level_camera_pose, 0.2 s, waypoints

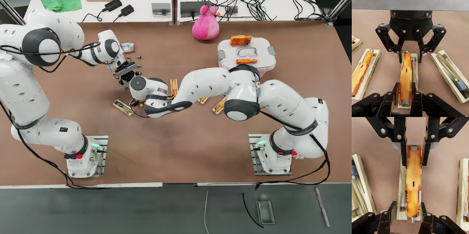R -209 1031 519, -14 97 21, 84 0 55, 46. L -255 998 599, 34 79 -50, -83 1 -55, 24. Camera 1052, 0 93 38, 100 0 0
R448758380486597521584500555046 L436749400534579450417501445024

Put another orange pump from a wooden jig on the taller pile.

R448758380486597521584500555011 L436747399534579449417500445000
